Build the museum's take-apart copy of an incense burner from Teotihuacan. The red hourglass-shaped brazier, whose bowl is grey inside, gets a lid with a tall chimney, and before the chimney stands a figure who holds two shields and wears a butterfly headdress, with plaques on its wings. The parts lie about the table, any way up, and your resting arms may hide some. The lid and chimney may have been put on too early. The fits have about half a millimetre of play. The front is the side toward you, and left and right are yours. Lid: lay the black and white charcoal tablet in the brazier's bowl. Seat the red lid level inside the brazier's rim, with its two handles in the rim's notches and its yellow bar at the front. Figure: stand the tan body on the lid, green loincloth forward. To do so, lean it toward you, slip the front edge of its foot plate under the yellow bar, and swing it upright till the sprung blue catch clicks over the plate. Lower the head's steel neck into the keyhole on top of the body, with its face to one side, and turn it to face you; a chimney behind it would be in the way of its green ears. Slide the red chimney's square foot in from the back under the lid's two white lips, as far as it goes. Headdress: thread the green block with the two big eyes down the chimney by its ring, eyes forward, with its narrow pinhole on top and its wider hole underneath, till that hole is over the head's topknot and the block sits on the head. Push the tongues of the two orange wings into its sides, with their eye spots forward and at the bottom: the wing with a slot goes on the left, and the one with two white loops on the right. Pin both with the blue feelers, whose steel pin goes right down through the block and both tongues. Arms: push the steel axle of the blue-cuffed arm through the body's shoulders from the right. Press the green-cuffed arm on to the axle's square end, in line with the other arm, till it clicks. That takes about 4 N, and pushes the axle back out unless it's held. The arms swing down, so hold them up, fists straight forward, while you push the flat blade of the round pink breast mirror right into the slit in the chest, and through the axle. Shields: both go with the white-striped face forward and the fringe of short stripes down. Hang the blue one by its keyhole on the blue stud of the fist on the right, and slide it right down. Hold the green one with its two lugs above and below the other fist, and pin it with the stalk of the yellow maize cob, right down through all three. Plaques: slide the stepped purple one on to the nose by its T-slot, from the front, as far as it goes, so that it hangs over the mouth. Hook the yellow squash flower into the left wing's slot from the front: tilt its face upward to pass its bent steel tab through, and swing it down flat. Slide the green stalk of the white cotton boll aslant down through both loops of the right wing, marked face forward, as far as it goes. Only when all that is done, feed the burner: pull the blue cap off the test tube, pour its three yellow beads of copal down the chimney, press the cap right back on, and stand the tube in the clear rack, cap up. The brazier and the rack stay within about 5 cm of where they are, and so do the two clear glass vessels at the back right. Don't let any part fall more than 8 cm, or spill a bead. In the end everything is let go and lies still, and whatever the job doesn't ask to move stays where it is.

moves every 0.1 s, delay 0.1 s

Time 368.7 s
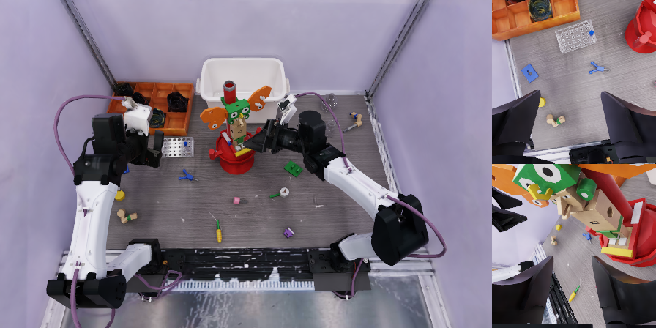C560 R502678367414518548548561563056 L425671361510566575598508481086

R474564480538493475500 L503496497499499492500
R463561483539491475500 L505495501501500495500
R456560485539490475500 L504494503502500497500
R454563490532490479500 L502494503502499497500
R456564492526490482500 L502494503502499497500
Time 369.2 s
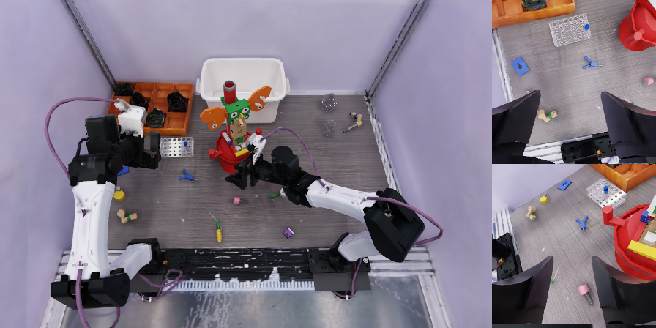C560 R484697353410520538542519589056 L426672360513567573598502481086

R465557507520494487500 L501494503
R471551517516496491500 L501495503
R477543529513499495500 L500497503
R479536536510501497500 L499498503
R483529536509501499500 L499499502
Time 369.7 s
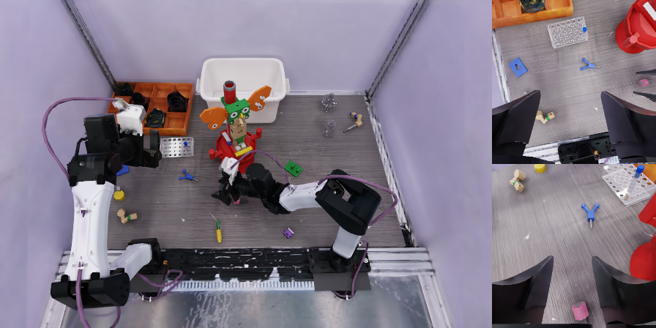C560 R472717353409525533535504594056 L426671360514566574598500482086

R487527535508502499500 L499499502
R492526530507502498500 L500498501
R496526528505502497500 L500499501
R498524524504501497500
R499523522504501497500
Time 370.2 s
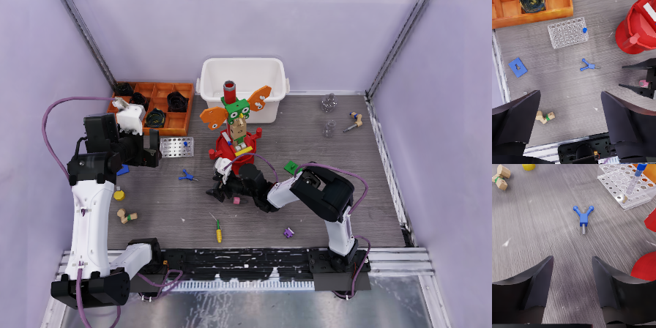C560 R468724359409522535536501593056 L426670360514566574598500482086

R499524520503501496500
R499525519502501495500
R496523517502500495500
R494521517502500495500
R493520516502500495500
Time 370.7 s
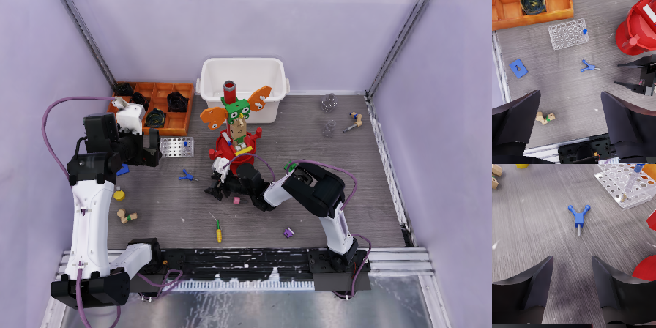C560 R466727362409521535536501593056 L426670361514566574598500482086

R493520515502500494500
R493520514502500494500
R494521513501500494500
R498522511501501493500
R501524510500501493500
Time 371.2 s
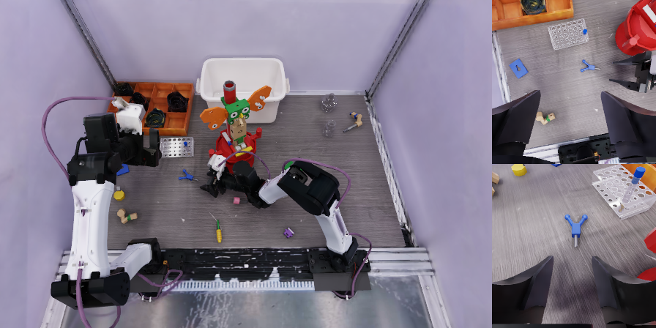C560 R462727365408518535536500593056 L426670361514565574598500482086

R504524508500501492500
R504524508500501492500
R504523508500501493500
R504523508500501493500
R504522507500501493500
R504516505500501494500
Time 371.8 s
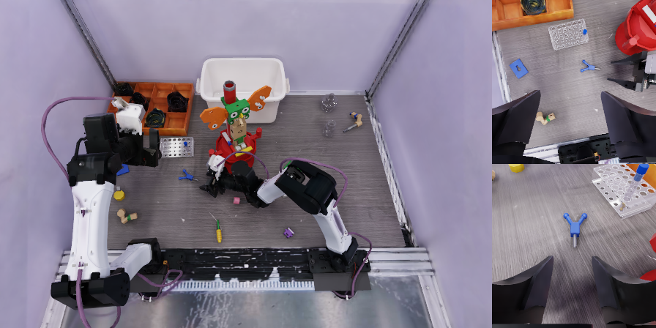C560 R461731366409522535536499593056 L426670361514565575598500482086

R503507503500501496500
R502501504
R501498503
R500497503
R500497502
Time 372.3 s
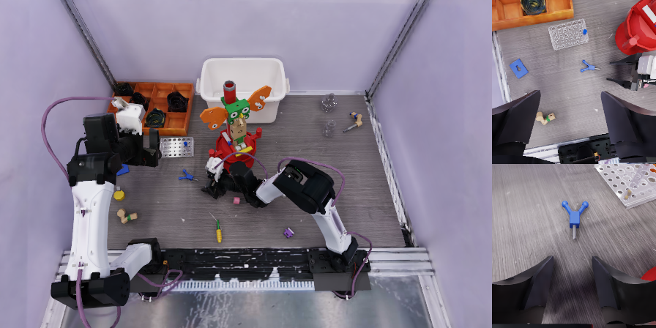C560 R462733366410526535535497594056 L426670361514565575598500482086

R500496502
R500497501
R500497501
R500497501
R500497500
R500497500
R499497500
R499497500
R492497503500500503474
R484496505500501505474
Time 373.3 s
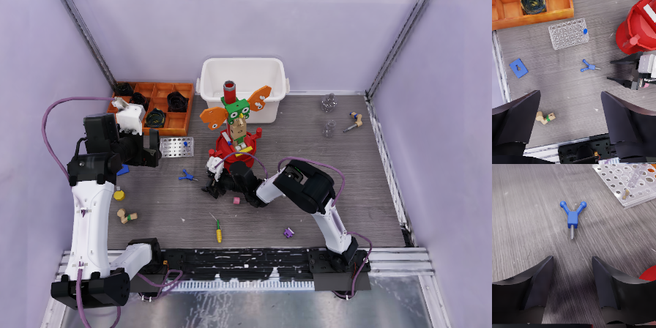C560 R462733366410525535536497593048 L426670360513565574598500482086

R485497505501501505481
R484503504500501504500
R487510501
R485510502
R488508500
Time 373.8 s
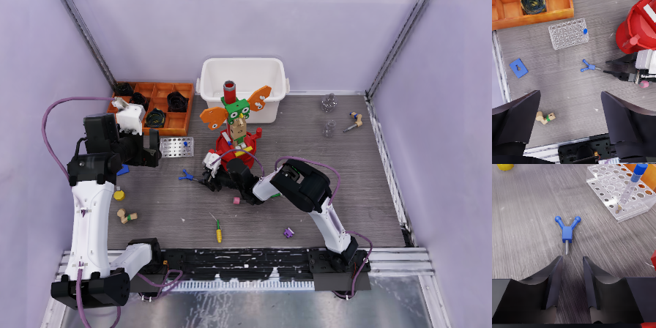C560 R458731370410520538538497593030 L426670360513565574598500482086

R488508497
R489511495
R488513495
R490514493497499499500
R490516492497499499500
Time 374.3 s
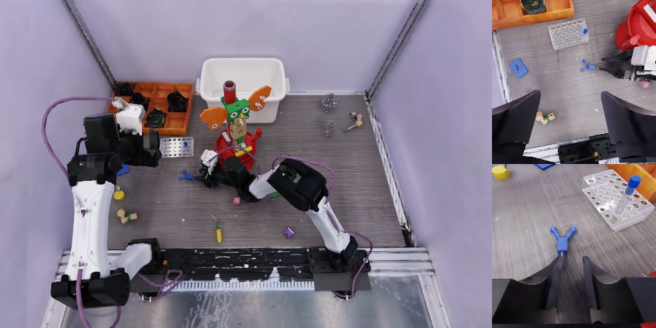C560 R454730373410517539539496592030 L426670360513565574598500482086

R489516492496499498500
R490515492497498498500
R492513491497498498500
R495513490497498498500
R496515490497498498500
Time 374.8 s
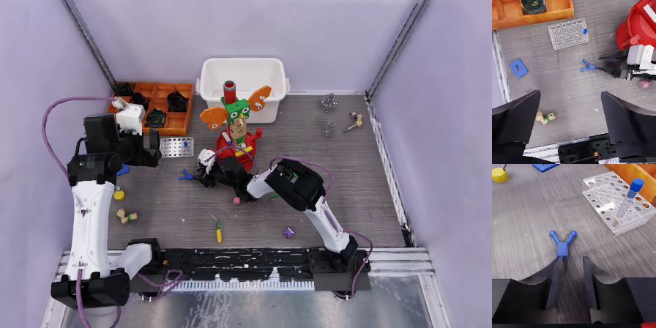C560 R453730374410517539539497592030 L426670360513565574598500482086

R496515489497498498500
R496514490497498498500
R496513490497499498500
R497507493
R499503497
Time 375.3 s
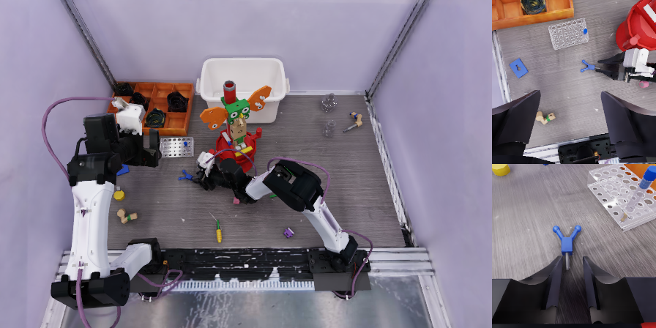C560 R452734371409520537538498593030 L426670360513565574598500482086

hold
R501499503
R501499503
R501499502
R501499502
R501499502
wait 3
R501499501500500500471
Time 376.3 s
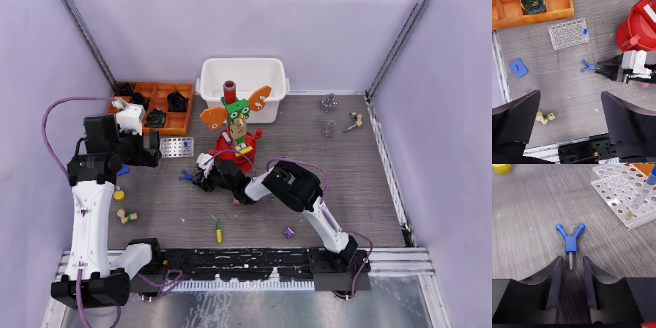C560 R452734371409520537538499593030 L426670360513565574598500482086

R500499500500500500471
R500499500500499500482
hold
hold
hold
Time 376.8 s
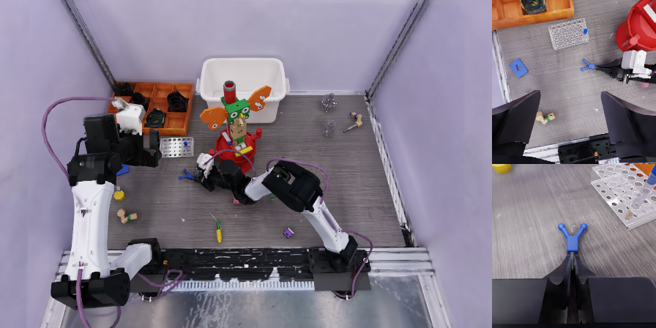C560 R452734371409520537538499593006 L426670360513565574598500482086

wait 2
R500492499
R500484499
R500473499
R500463498
R499457499
R498455500502500503496
R498464500502500503496
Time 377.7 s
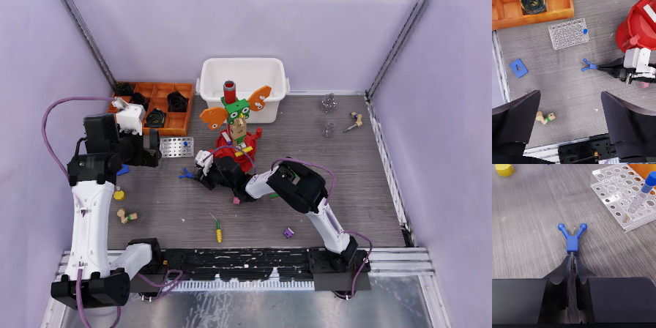C560 R452728371410523537538499593006 L426670360513565574598500482086

R499476500
R500484500
R500485501
R499483501502500503496
R499482502503500503496
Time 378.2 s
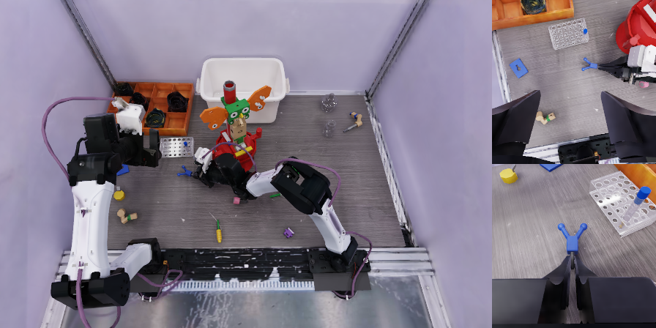C560 R452726371410524537538500593006 L426670360513565574598500482086

R499482501503500503496
R499484501502500503496
R499491501
hold
R500504500
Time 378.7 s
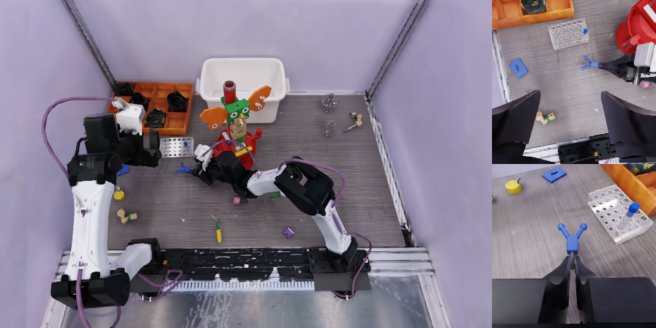C560 R452721371409520537538499593006 L426670360513565574598500482086

R500504499
R500504500
R500504500
R500504500
R500503500
R500504499
R500504499
R500504499
R501505500
R501505500
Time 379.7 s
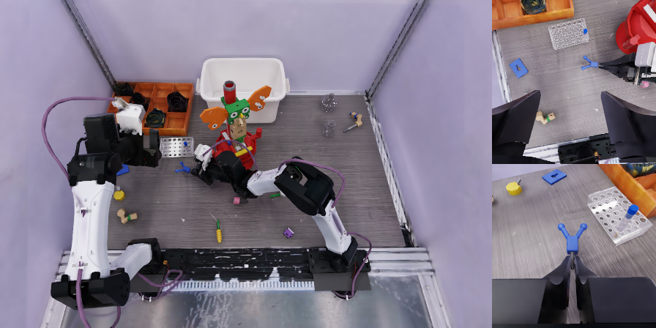C560 R451720371409519537538498593006 L426670360513565574598500482086

R501505499
R504489503496510507496 L511502503499501491464
R508472508492519515496 L523503506497502482464
R518450504487528526496 L536509509493503469474
R527429496484533535496 L545513512489504460500
R530413483486530539496 L547517511485503454500
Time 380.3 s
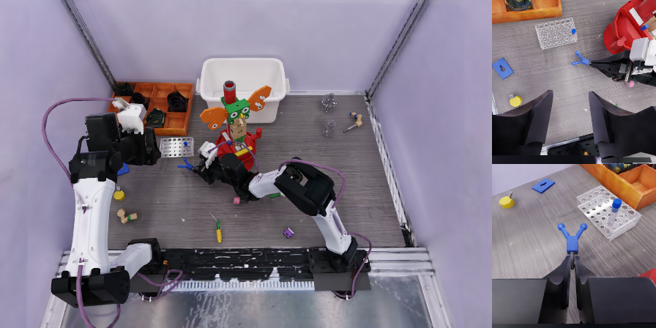C560 R456718372416514553555514583005 L432673361527566570596480482050

R531405478488526541496 L547515509482502452500
R528425481492518532496 L544510506481501452500
R525452486493512522496 L541505504480501453500
R517478493495508512496 L532503502481500458500
R511494496496505505496 L525502500482500464500
